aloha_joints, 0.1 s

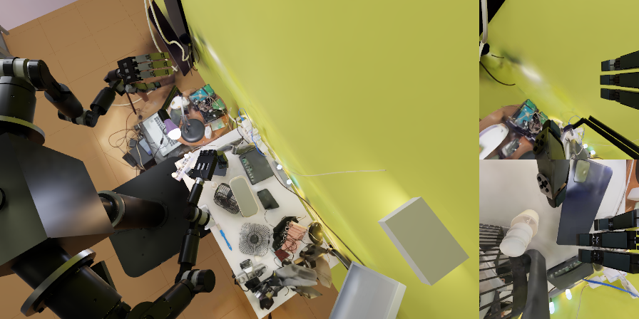R joints 118 -76 -147 -51 76 -15 -73, 402 -25 52, 17 -40 -90, -98 -18 -11, 49, tips -106 -55 138, -136 -142 125, -84 -131 134, -62 -151 126. L joints -72 -79 -159 72 -138 -111 -36, 416 444 295, 78 2 -63, 63 -1 78, 114, tips -112 41 144, -161 174 130, -136 197 129, -109 216 121. Camera 393 -329 1278, 13 22 -97, 85 -52 0
[-1.260, -1.373, -2.770, 1.252, -2.400, -1.939, -0.627, 1.00, -0.112, 0.041, 0.144, -0.161, 0.174, 0.130, -0.136, 0.197, 0.129, -0.109, 0.216, 0.121, 2.055, -1.333, -2.565, -0.888, 1.321, -0.257, -1.275, 0.43, -0.106, -0.055, 0.138, -0.136, -0.142, 0.125, -0.084, -0.131, 0.134, -0.062, -0.151, 0.126]

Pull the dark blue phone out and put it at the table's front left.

[-1.262, -1.375, -2.770, 1.261, -2.399, -1.934, -0.633, 1.00, -0.112, 0.041, 0.144, -0.161, 0.174, 0.130, -0.135, 0.196, 0.130, -0.109, 0.215, 0.122, 2.053, -1.312, -2.597, -0.926, 1.316, -0.240, -1.260, 0.41, -0.106, -0.055, 0.138, -0.136, -0.142, 0.125, -0.085, -0.131, 0.134, -0.062, -0.151, 0.126]
